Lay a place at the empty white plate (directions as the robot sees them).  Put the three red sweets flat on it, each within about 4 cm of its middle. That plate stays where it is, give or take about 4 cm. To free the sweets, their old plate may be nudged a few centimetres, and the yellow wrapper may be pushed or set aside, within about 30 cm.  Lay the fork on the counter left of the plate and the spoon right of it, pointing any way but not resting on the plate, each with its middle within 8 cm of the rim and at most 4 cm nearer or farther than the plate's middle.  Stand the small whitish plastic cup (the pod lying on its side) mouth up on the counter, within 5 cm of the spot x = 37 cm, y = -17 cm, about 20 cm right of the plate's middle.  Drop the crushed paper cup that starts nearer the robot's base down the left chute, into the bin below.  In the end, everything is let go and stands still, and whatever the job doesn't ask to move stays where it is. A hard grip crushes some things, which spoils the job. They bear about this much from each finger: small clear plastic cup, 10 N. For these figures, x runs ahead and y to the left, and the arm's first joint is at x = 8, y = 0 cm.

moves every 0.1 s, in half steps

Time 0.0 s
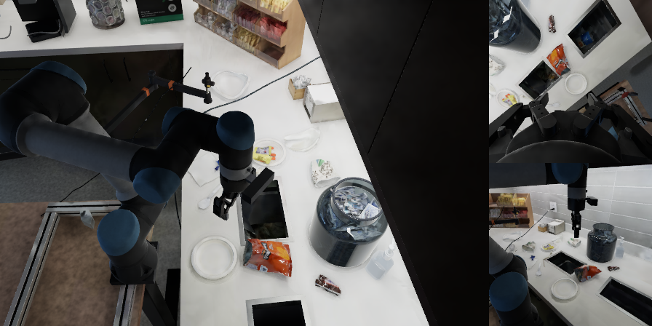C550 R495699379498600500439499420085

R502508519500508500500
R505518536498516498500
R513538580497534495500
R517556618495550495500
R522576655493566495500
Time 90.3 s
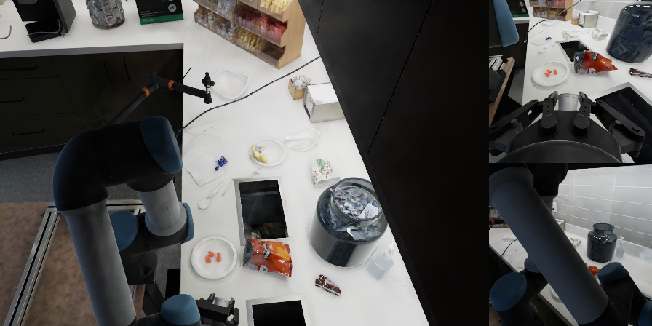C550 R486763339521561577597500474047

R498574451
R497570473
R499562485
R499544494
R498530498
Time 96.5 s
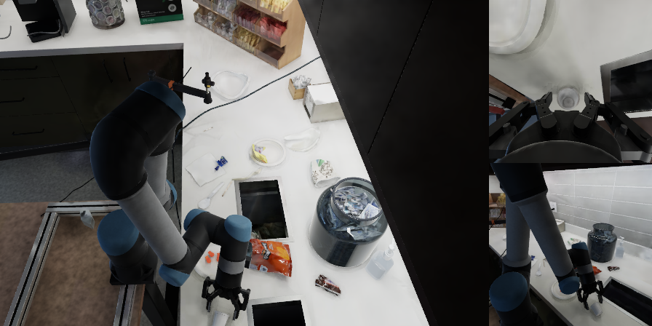C550 R485775333483582445596500471070

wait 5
R498500502
hold
hold
hold
hold
R498502502500500500477
R498502500500500500477
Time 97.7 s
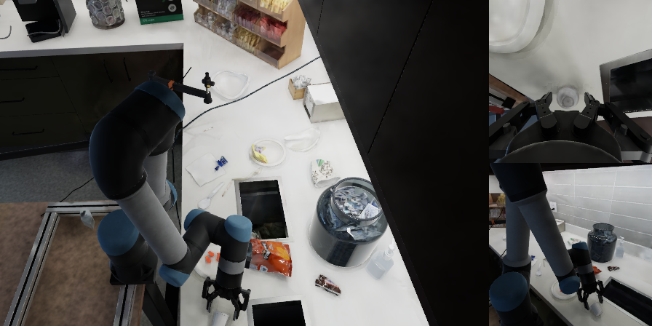C550 R485775333483582445596500471070

R500500500500500500477
hold
R500500500500500500490
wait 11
R500490500509500498500
R500478500520500494500
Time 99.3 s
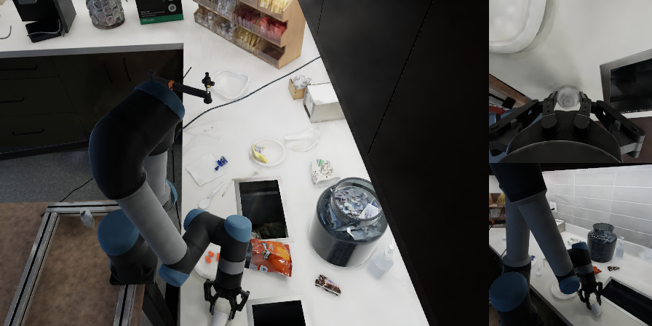C550 R485775333484582445596500471047

R500468500535500491500
R502462500545500487500
R502462502559500481500
R502462502567500479500
R504468503576500474500
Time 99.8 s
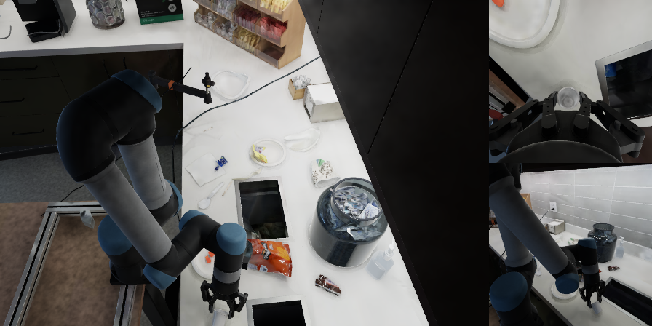C550 R485770333489594469596501471047

R504472503581500473500
R504478501589500471500
R506482501594500470500
R506484499598502467500
R506486499603502465500
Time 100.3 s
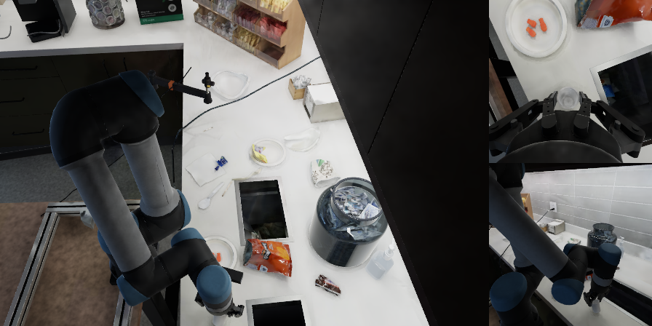C550 R485768334503599516596502472047

R506488499603502465500
R505488497600502467500
R505490497585504470500
R503490496570504475500
R503492496548502483500
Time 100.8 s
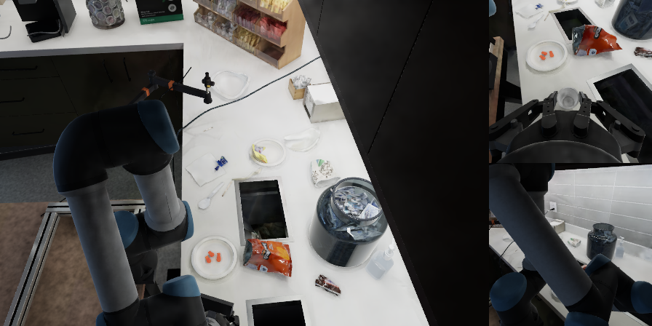C550 R485767334517579559596501471047

R503494496529502489500
R501496496515500495500
R501498496507500497500
hold
hold
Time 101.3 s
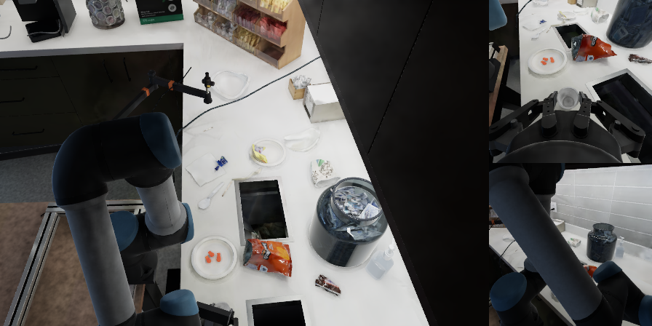C550 R485766334520572566596500471047

hold
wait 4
R500512500
R500522500
R500522500
R500518502
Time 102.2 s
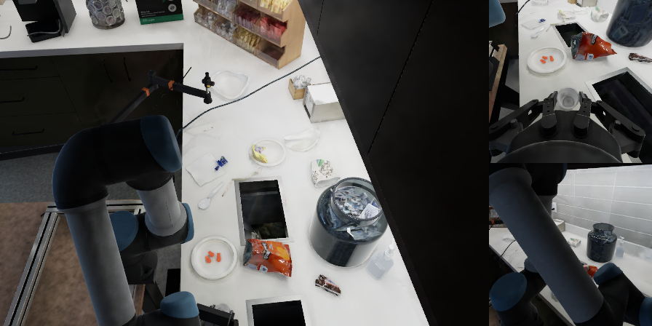C550 R486768333520572566596500471047

R500512502
R499506504
R499504504
hold
hold
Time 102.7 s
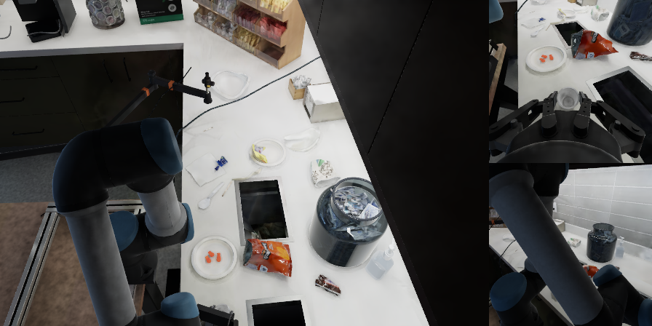C550 R486769334520572566596500471047

hold
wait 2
R500496500500500500538
R500496500500500500538
R500496498500500500538
R500496498500500500538
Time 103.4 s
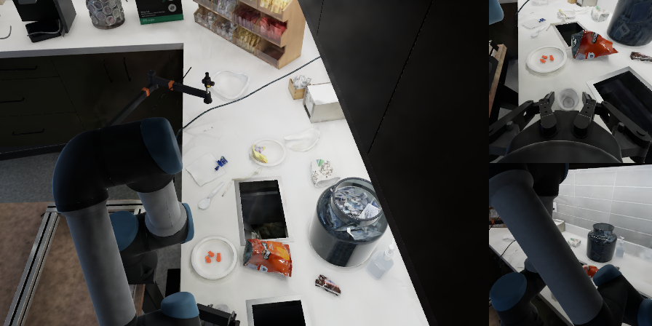C550 R485769334520572567596500471067

R500478490500500500525
R497460483500500500511
R494436480
R488416477498502500500
R485424505491504502500
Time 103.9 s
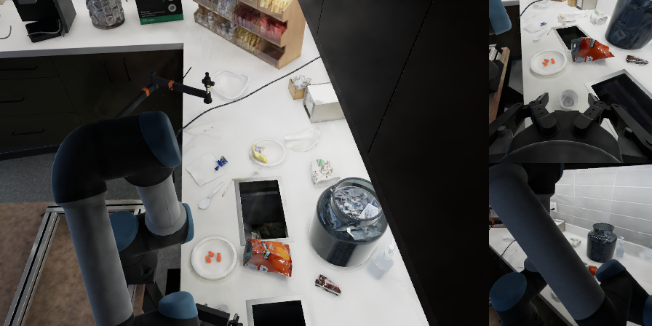C550 R485762332520572567596500471085

R479436533487506504500
R473464584478508508500
R468488630471512511500
R463508668465514513500
R459520694460516515500
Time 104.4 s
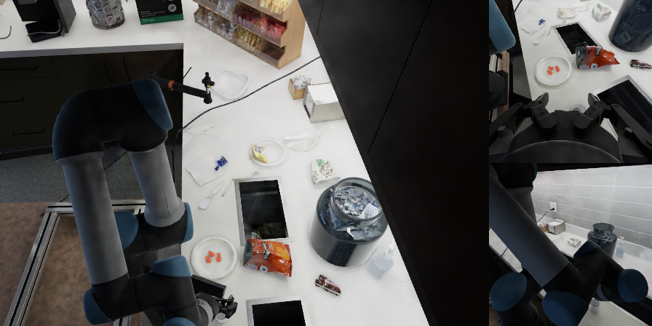C550 R481756346520580557594501467085

R457528708458516516500
R456532713456518516500
R455534717456518516500
R455534717458518518500
R453534715458518518500
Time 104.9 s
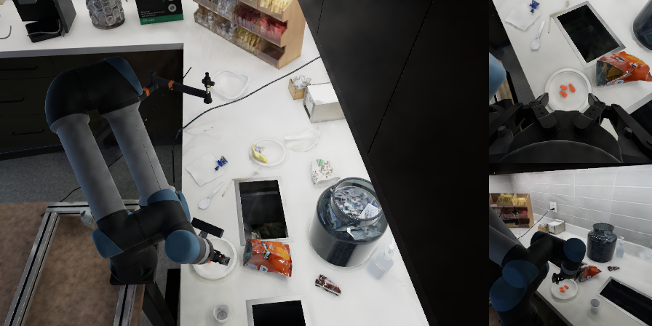C550 R475760378515592536591501458085

R453532715458518518500
R451530715460518518500
R451528715460518518500
R452526719460518518500
R451528725459518520500
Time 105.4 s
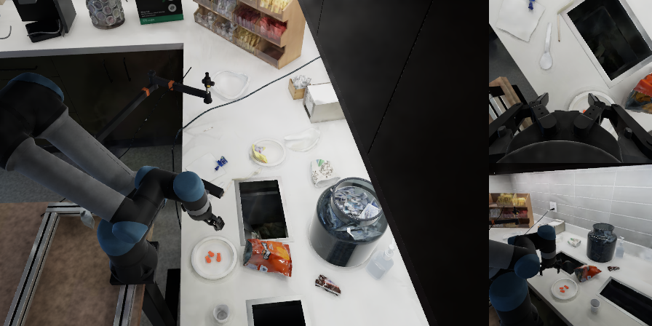C550 R469764407507598516587502451085

R458526704464516517500
R462524682467514514500
R471520635476510509500
R481516588485506505500
R488510549491504502500
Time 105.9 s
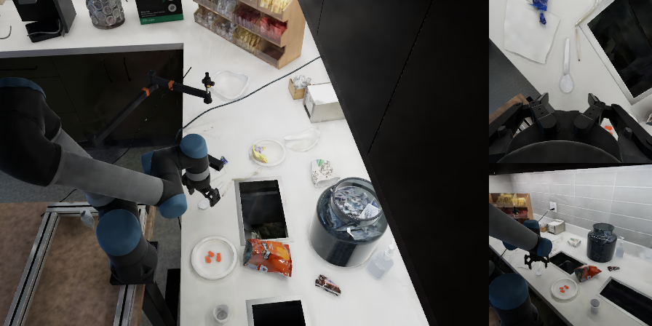C550 R464766430500600501584501445085

R495506524
R500504512
R501502504
hold
hold
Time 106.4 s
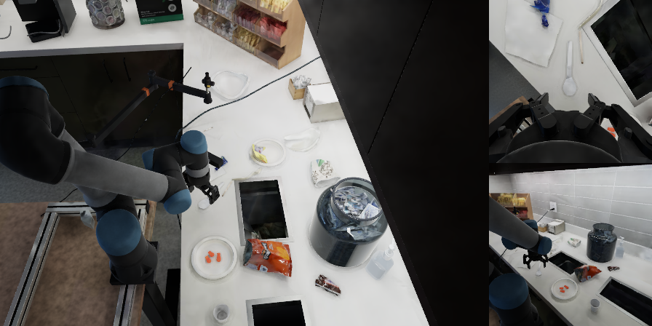C550 R463767432500600500583500445085

hold
hold
hold
R502518500500500500462
R504534501500500500462
R504550501500500500462
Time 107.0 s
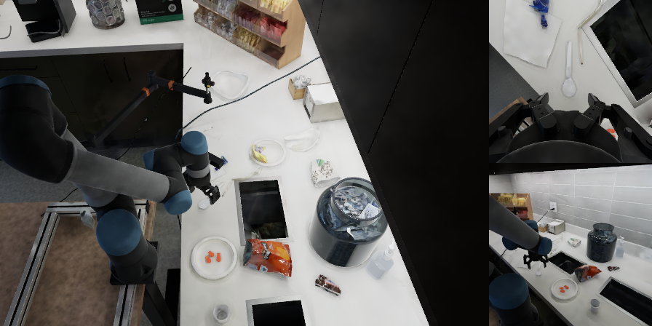C550 R464768432500600500583500445078

R502560500
R500558500500500500476
R498552500500500500490
R496538499
R496524499
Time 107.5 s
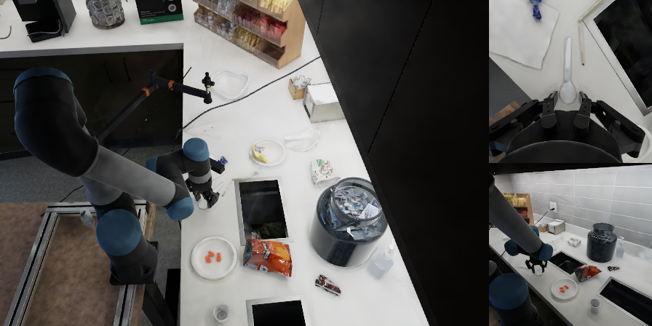C550 R465776433501600500583500445047

R496514499
R496508499
R496506499
R496504499
R496504499
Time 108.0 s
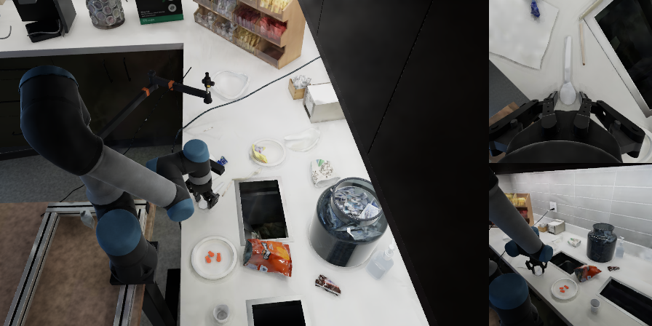C550 R465777433501600500583500445047

R496502499
hold
hold
hold
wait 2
R500498500500500500460
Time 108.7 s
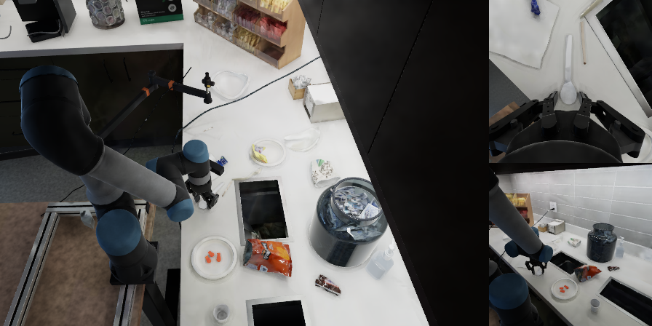C550 R464778433500600500583500445047

R500498500500500500460
R500498500500500500460
R502500500
R502500500500500500466
R502498500500500500467
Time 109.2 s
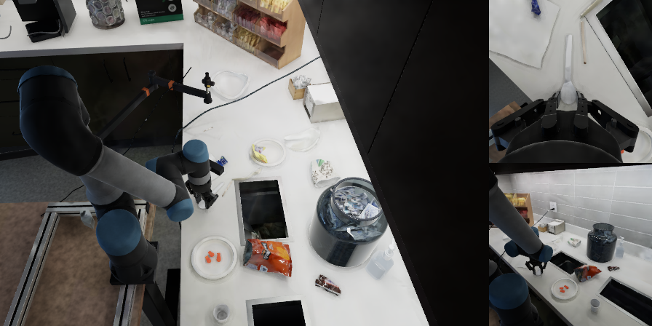C550 R464777432500600500583500445034

R502498500500500500467
hold
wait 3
R504490501
R504480501
R502462500
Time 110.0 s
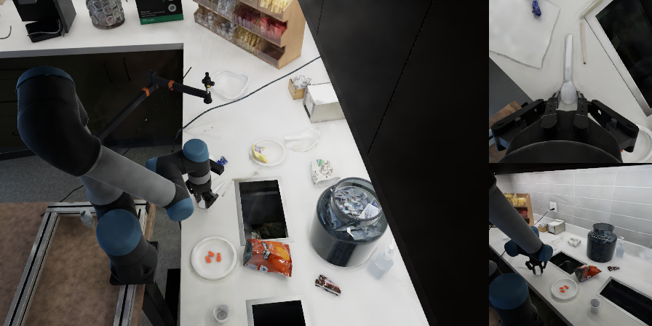C550 R464777432500600500583500445034

R502448500
R500444500
R500442500
R500458500
R500472500
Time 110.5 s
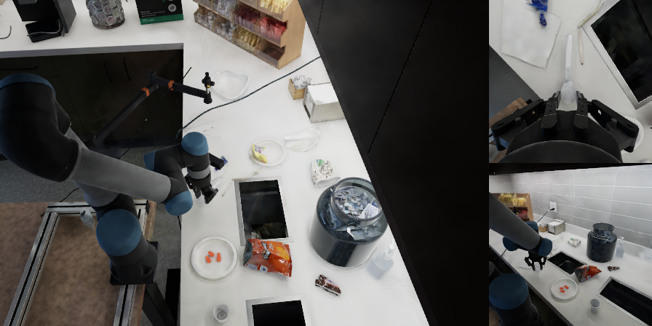C550 R464769433500600500583500445034

R500484500
R500492500
R500496500
hold
hold
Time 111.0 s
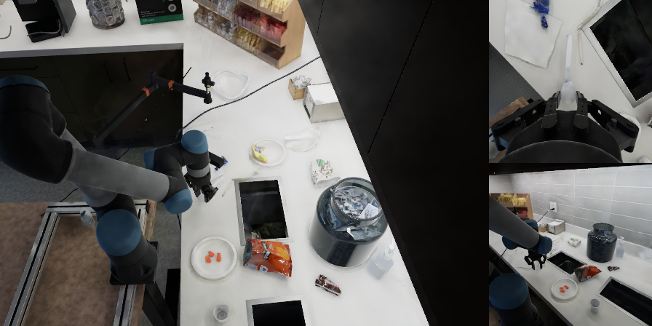C550 R464767433500600500583500445034

hold
hold
R507500485500486500490
R514498470500472500490
R529496438500442500490
R540494410500418500490
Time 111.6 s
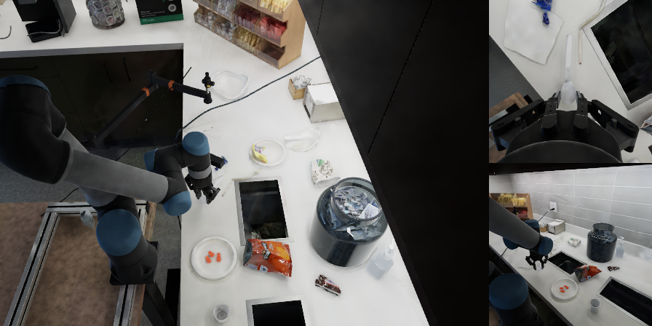C550 R466767429500600500589500455034

R549492385500394500490
R556490370500380502490
R558490361500370502490
R562490353500364502490
R564490341500358502490
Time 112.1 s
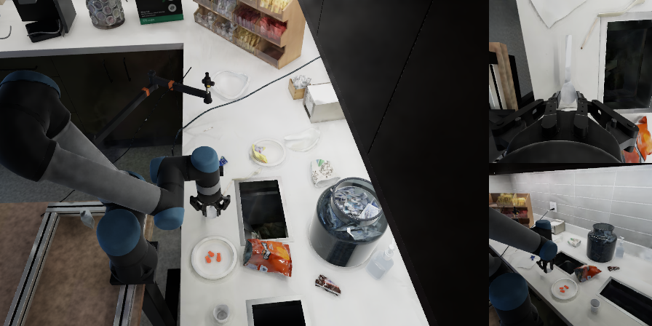C550 R474765412500600500600500509034

R564492331500350502490
R565494315500346500490
R564496301500340500490
R564500280500336500490
R564504262500330500490
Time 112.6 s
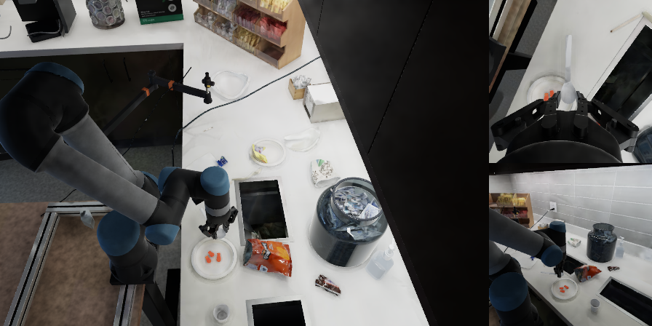C550 R482764393500600500578500563034

R562508247500328500490
R561510233500324500490
R554524250500338500490
R546538269500354500490
R534558307500380500490
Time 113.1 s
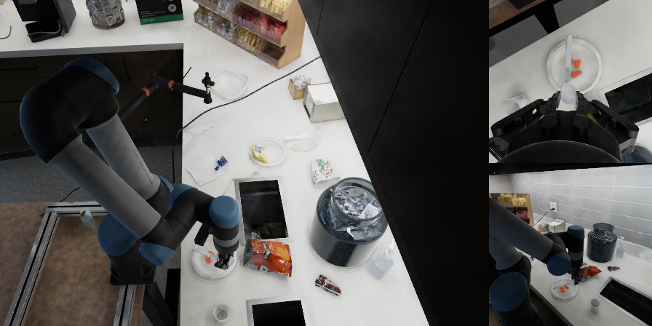C550 R489765369500600500530500595034

R524576348500406500490
R514578391500434500490
R507572432500460500490
R501552464500480500490
R499534484500490500490
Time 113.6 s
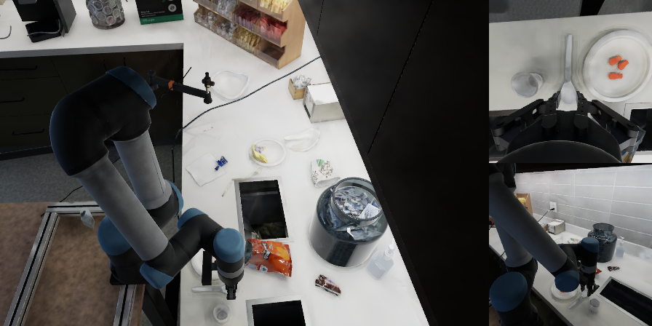C550 R492775353500600500497500600034

R497520493
R496512497
R496508499
R496506501
R496504501
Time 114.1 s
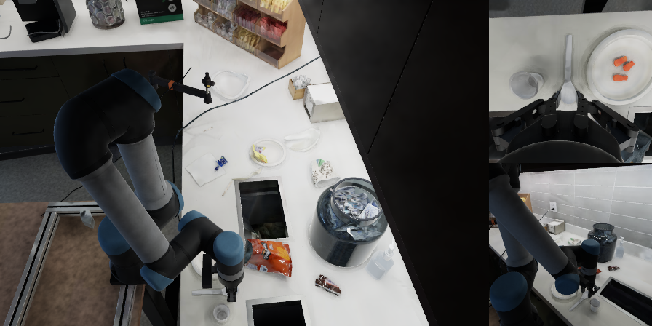C550 R492777352501600500495500600034

hold
hold
hold
hold
hold
R502498500500500500514
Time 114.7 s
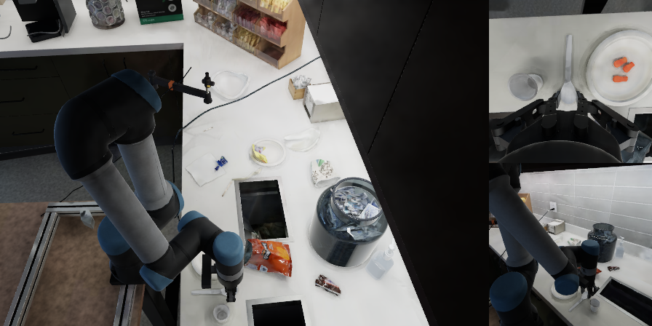C550 R491777352500600500496500600034

R502498500500500500512
R502498500500500500512
R502498498500500500512
R502478498500500500509
R502458498
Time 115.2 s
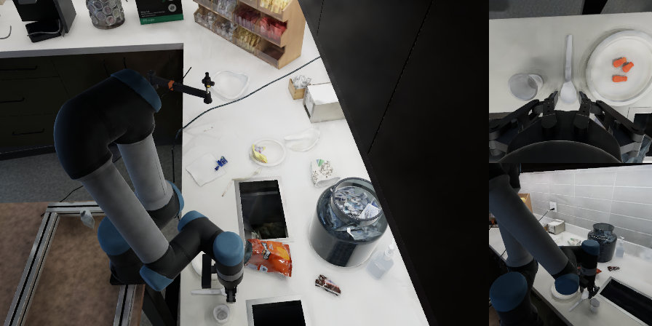C550 R491776352500600500496500600046

R500434510
R498416522500498500500
R495422558500494500500
R490432590500490500500
R487450636500484500500
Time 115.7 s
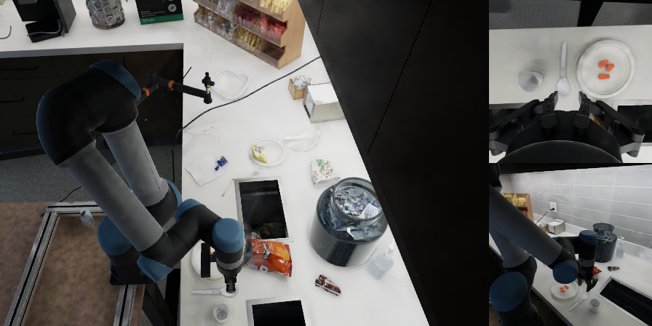C550 R491766358500600500494500600046

R486464675500480500500
R490476702500478500500
R493486721500476500500
R503494729500474500500
R513500733500474500500
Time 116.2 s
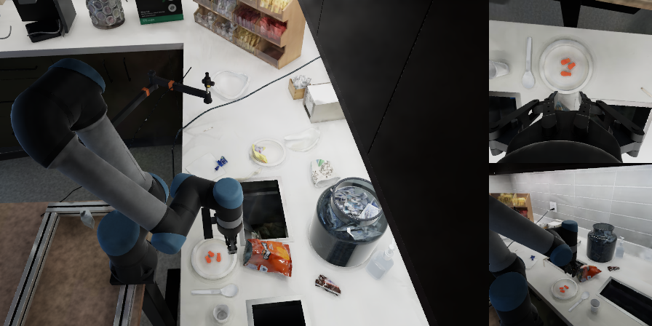C550 R490762387500600500482500598046

R525506733500474500500
R533510733500476500500
R539514734500476500500
R543516735500476500500
R547518736500476500500
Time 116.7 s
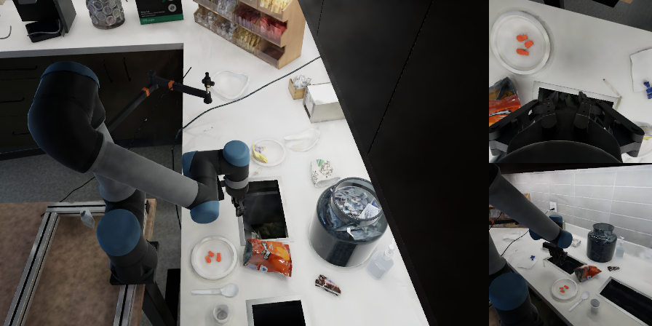C550 R496763422500600500470500595046

R547520736500476500500
R547520727500476500500
R544520719500476500500
R537518685500480500500
R529516651500484500500
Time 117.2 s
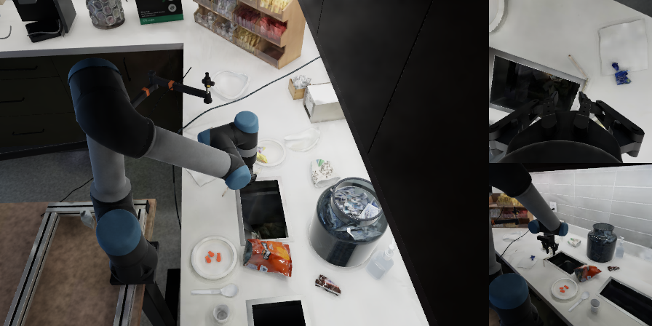C550 R503766454500600500459500591046

R519512602500490500500
R510508563500494500500
R506506534
R501504516
R500504508
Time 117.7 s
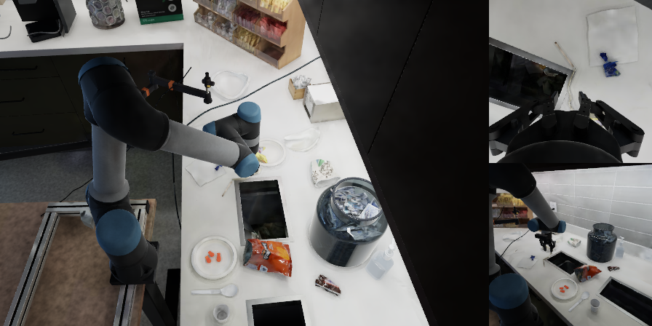C550 R505766464500600500456500590046

R499504504
hold
hold
hold
hold
hold
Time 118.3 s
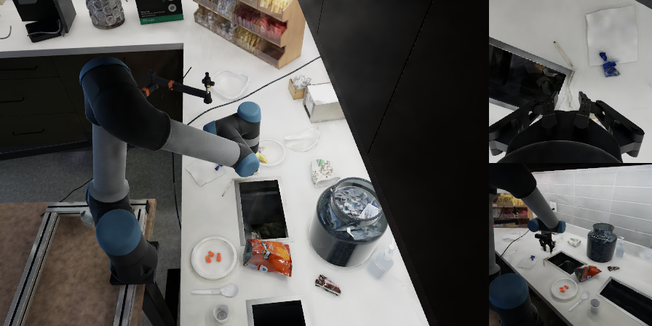C550 R505767465500600500455500590046

R497516495500502500485
R491534492500504500485
R491550492500504500485
R491560492
R493558493
